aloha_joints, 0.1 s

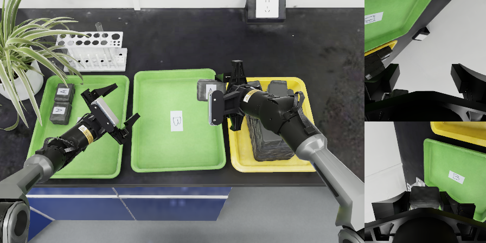R joints 25 94 -75 18 27 -91, 415 -78 249, 65 43 -63, -69 -3 -73, 53. L joints 0 95 -40 53 -45 3, 412 177 190, 79 -56 -26, 59 57 57, 84. Camera -25 6 896, 48 1 -88, 2 -100 -1
[0.003, 1.655, -0.698, 0.925, -0.780, 0.051, 0.98, 0.430, 1.638, -1.301, 0.310, 0.478, -1.584, 0.62]

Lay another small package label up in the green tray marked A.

[-0.054, 1.726, -0.733, 0.853, -0.867, 0.182, 1.00, 0.474, 1.710, -1.364, 0.303, 0.403, -1.674, 0.14]
